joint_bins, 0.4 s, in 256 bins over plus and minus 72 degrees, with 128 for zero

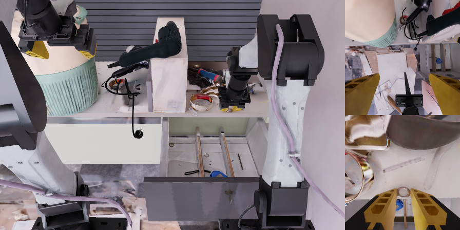R joints 1 120 80 -30 1 1, 463 -202 13, 35 0 -94, -1 -100 0, 25. L joints 13 77 97 -83 7 12, 278 253 307, 47 -1 -88, -1 -100 1, 94. Camera -253 -2 544, 79 1 -62, 1 -100 0

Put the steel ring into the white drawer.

132 106 118 116 129 132 0 128 128 128 128 128 128 255
